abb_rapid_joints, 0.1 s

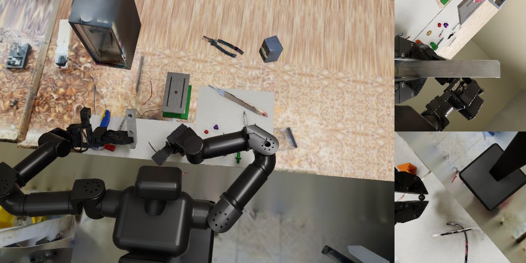R joints -102 -34 92 -144 -12 58 83, 271 -36 69, 0 0 -100, 64 77 0, 11. L joints -61 104 -80 -129 105 15 -61, 278 171 183, 7 -100 4, -70 -2 71, 26. Camera -20 -146 1445, 28 3 -96, 13 -99 0
T_ROB_R: MoveAbsJ [-102.1,-34.4,91.5,-143.7,-12.2,58.2,82.6], vmax, fine, tool0;
T_ROB_R: g_MoveTo 10.7;
T_ROB_L: MoveAbsJ [-60.7,104.1,-80.3,-128.6,105.1,15.0,-61.3], vmax, fine, tool0;
T_ROB_L: g_MoveTo 26.0;

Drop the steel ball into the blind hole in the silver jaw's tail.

T_ROB_R: MoveAbsJ [-103.1,-34.6,89.8,-143.1,-12.6,55.9,83.6], vmax, fine, tool0;
T_ROB_R: g_MoveTo 0.0;
T_ROB_L: MoveAbsJ [-60.8,105.0,-79.5,-129.6,106.2,17.6,-60.2], vmax, fine, tool0;
T_ROB_L: g_MoveTo 0.0;
